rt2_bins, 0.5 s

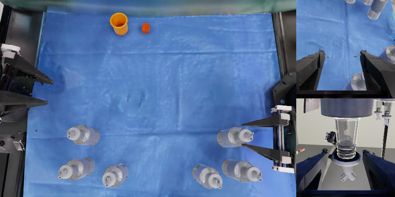R -106 -219 154, 11 98 -18, -99 11 -1, 42. L -27 235 273, -9 -88 -46, -98 0 19, 42. Camera -142 5 680, 24 4 -97, 1 -100 -4

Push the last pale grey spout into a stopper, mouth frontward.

0 136 109 166 134 144 136 97 128 128 128 128 128 128 97
